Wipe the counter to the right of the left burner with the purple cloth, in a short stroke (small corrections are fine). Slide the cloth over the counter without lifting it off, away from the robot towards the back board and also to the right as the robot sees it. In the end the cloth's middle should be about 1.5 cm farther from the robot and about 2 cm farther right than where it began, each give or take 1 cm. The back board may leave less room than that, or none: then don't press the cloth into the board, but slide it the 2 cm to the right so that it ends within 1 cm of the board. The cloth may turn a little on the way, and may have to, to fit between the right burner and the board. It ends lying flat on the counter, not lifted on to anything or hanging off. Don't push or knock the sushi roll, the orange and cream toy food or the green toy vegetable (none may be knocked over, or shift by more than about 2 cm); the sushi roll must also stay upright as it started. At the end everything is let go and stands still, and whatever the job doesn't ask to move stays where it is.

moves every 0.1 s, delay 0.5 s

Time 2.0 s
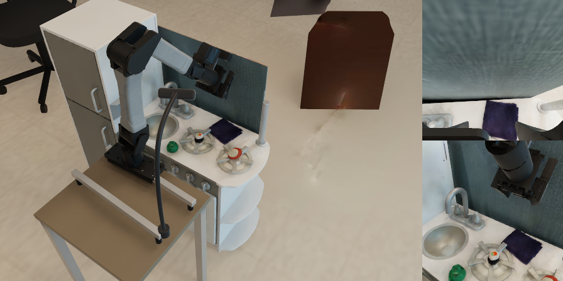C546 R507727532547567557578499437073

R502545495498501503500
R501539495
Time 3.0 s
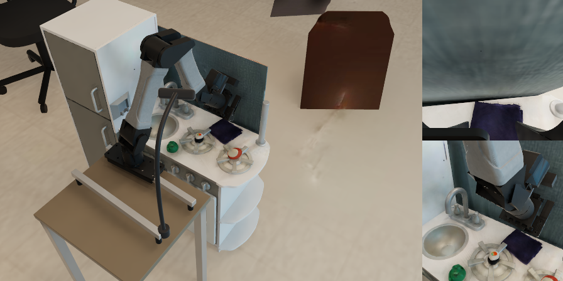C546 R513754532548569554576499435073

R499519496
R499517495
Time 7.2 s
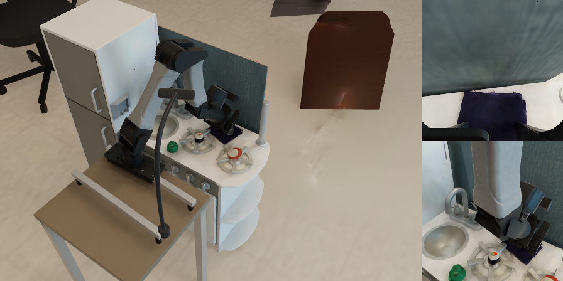C546 R513767528549569553574499432073

hold
hold
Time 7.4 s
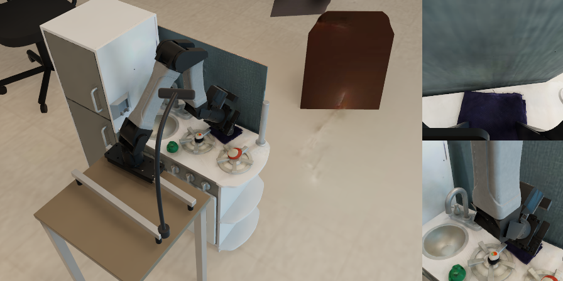C546 R513767528550569553574499432073

R503500499
R505501498500498500500
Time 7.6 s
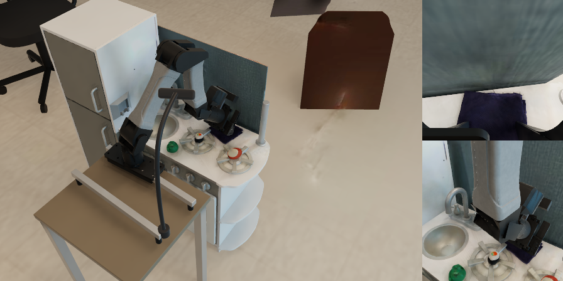C546 R513767529550568554574499433073

R507502497
R509502496
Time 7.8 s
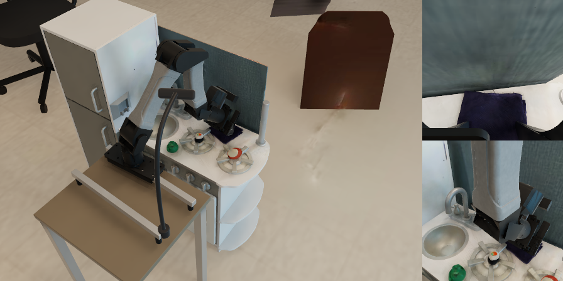C546 R513767529550568554574499433073

R509503497499497500500
R509504499499495500500
R508505500499495500500
R506506499499495501500
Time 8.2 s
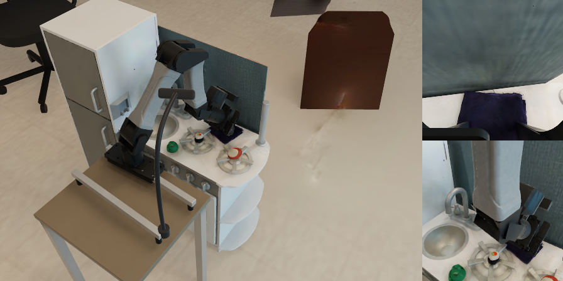C546 R514767528550568554574500432073

R502506499499496501500
R500507499498496501500
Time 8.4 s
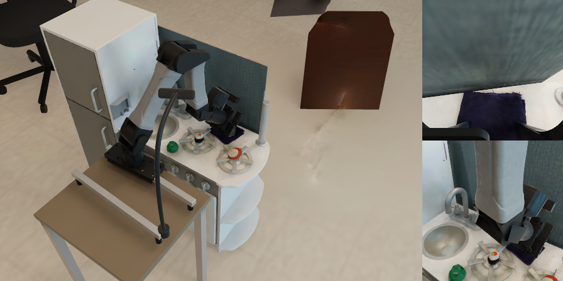C546 R515767527550568554573500432073

R498508499498497501500
R498509499498497501500
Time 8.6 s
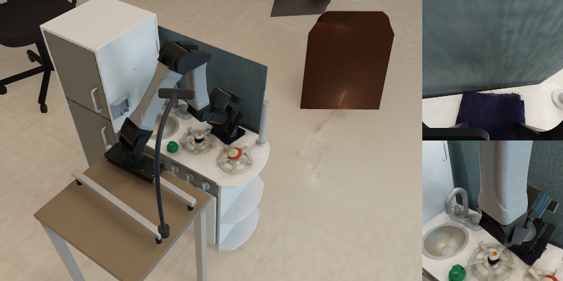C546 R517767527550567554574499432073

R500500500500500500500
hold
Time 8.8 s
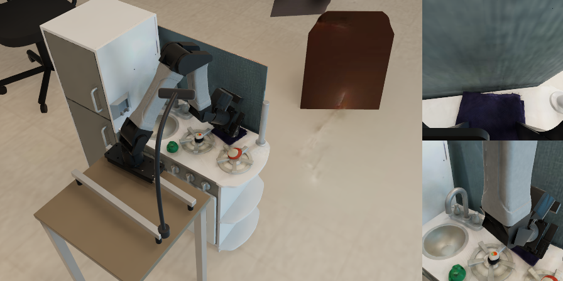C546 R518767526550567555574500433073

hold
hold
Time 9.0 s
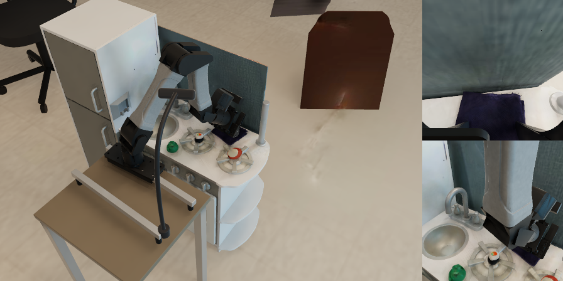C546 R518767526550567556575500434073

hold
hold
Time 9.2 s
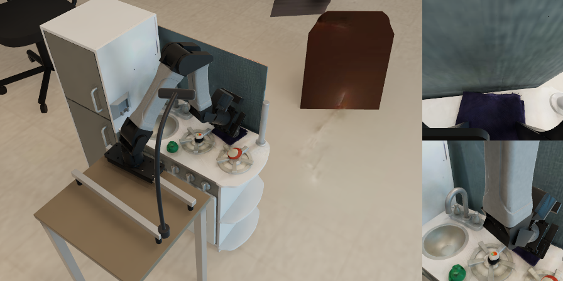C546 R518767526550566556575500434073

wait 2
R500489500
R499478499
R497455498
R497435499
R491426497
R483429492
R480461489498500503500
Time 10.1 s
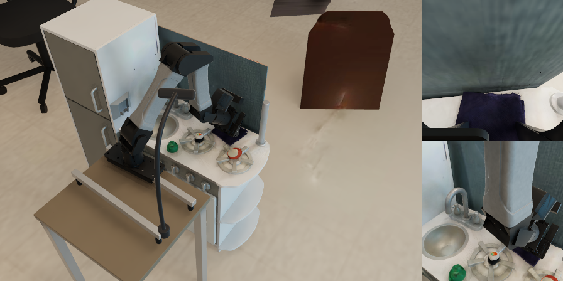C546 R517766526549567555575500434073

R482491489496500505500
R485510492495500506500
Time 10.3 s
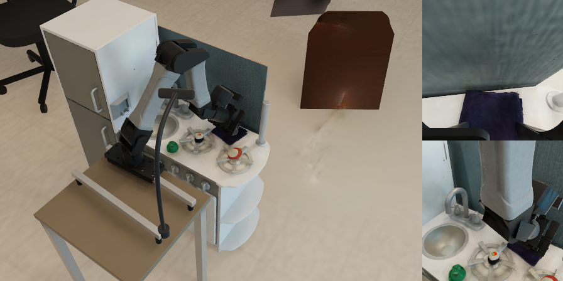C546 R517757526549567555575500434073

R487513493495500506500
R491508497497499504500
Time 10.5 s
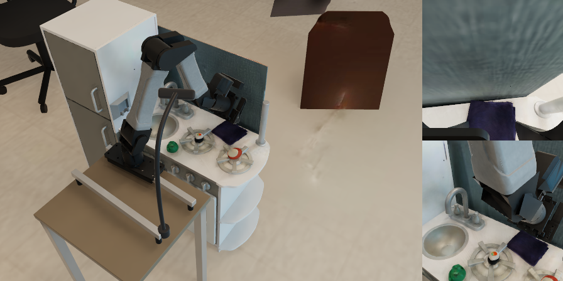C546 R518742526553562558575499434073

R494504500
R496502501
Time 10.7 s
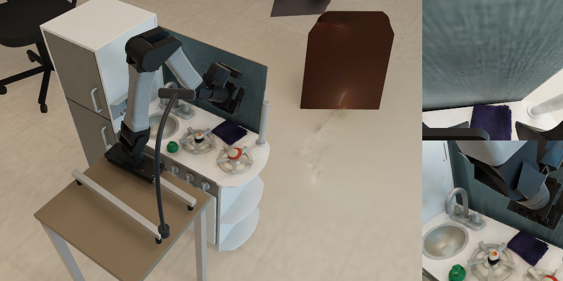C546 R517736525553561558575499433073

R498501502
hold
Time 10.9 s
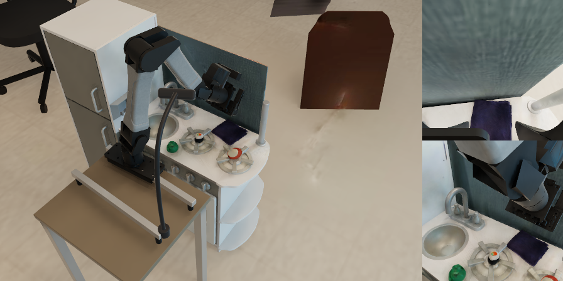C546 R515738524551565556574499433073

hold
hold
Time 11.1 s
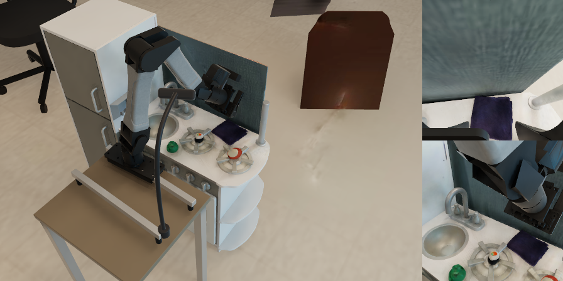C546 R514739523550566556574500433073

hold
hold
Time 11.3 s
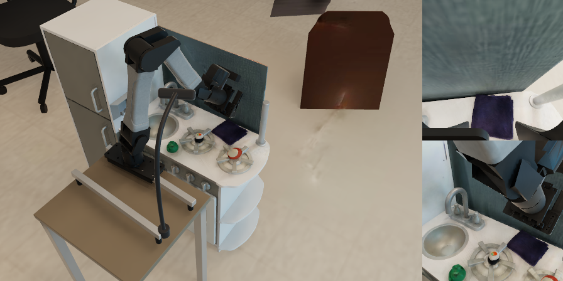C546 R513739523549567555575500434073

hold
hold
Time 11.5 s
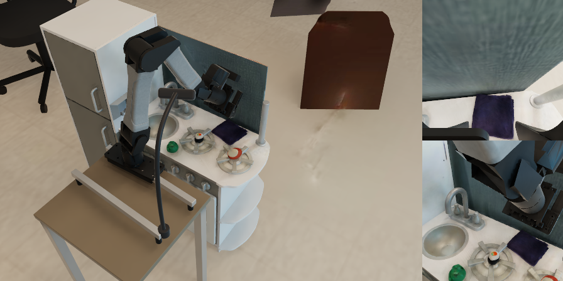C546 R513739523549567555575500434073

hold
hold
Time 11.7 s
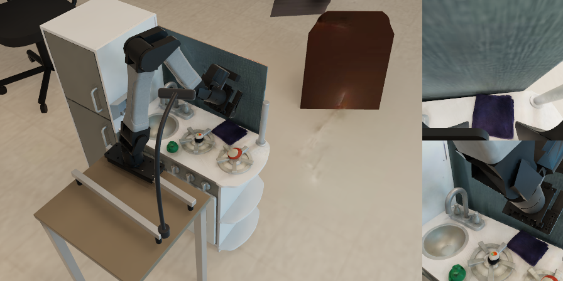C546 R513739523549567555575500434073

hold
hold
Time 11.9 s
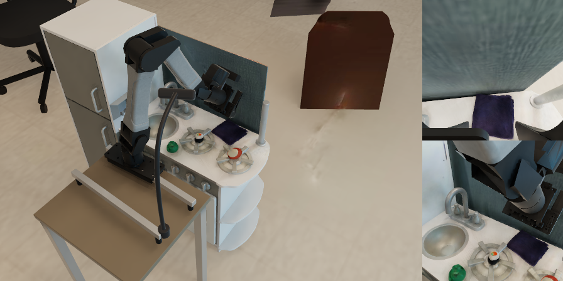C546 R513739523549567555575500434073

hold
R501498501
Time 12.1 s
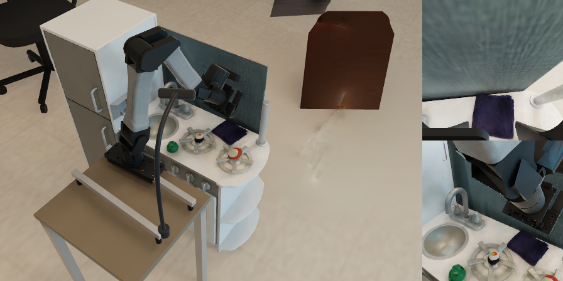C546 R513740523549567555575500434073

R501498500
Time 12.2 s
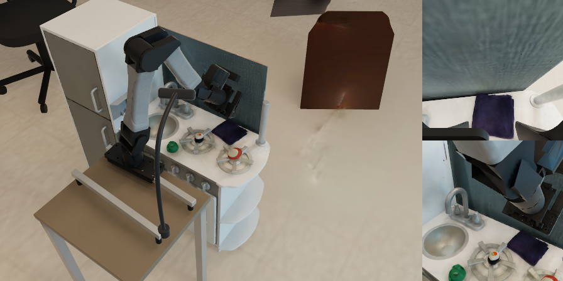C546 R513740523549567555575500434073

done
